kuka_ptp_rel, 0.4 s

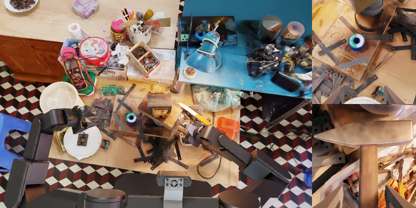R joints -27 40 52 -113 -46 7 68, 340 -101 100, 23 42 -88, 88 -48 0, 45. L joints 14 -62 -6 96 84 -60 -69, 353 323 252, 24 -66 -71, -94 -35 1, 42. Camera 49 50 1267, 35 0 -93, 3 -100 1

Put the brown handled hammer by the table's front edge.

R: PTP_REL {A1 -0.02, A2 -0.27, A3 0.23, A4 0.68, A5 0.16, A6 0.24, A7 -0.43}
R: GRIP(45.8)
L: GRIP(42.1)
